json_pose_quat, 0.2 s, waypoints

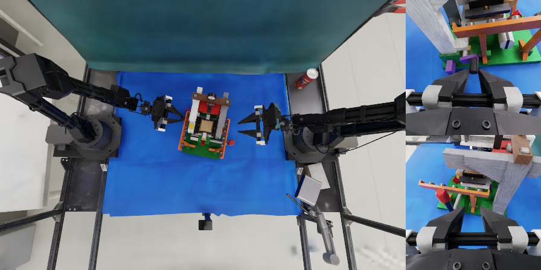R 30 -151 128, 0 91 -42, 100 0 1, 28. L 86 106 60, -8 -86 -50, -97 19 -17, 16. Camera -147 15 801, 21 -2 -98, 2 -100 2
{"right": {"position": [0.030, -0.151, 0.128], "rotation": [0.379, -0.594, -0.598, -0.381], "gripper": 0.028}, "left": {"position": [0.086, 0.106, 0.060], "rotation": [0.334, 0.520, -0.695, 0.369], "gripper": 0.016}}

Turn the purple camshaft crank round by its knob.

{"right": {"rotation": [0.379, -0.595, -0.598, -0.381], "gripper": 0.029}, "left": {"position": [0.095, 0.104, 0.070], "rotation": [0.334, 0.520, -0.689, 0.379], "gripper": 0.000}}
